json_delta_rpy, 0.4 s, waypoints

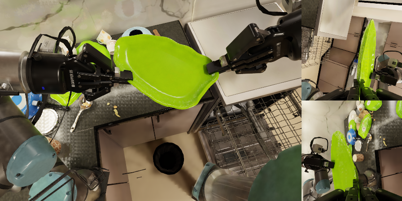R 284 -97 485, -17 84 -52, 11 -50 -86, 4. L 258 79 473, 20 -93 -32, 32 -24 91, 4. Camera 77 -10 771, 41 10 -91, 11 -99 -6

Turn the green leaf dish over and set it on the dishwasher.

{"right": {"grip": 0.00}, "left": {"position": {"x": 0.0, "y": 0.0, "z": 0.1}, "rotation": {"roll": 0.0, "pitch": -0.1, "yaw": 0.0}, "grip": 0.51}}
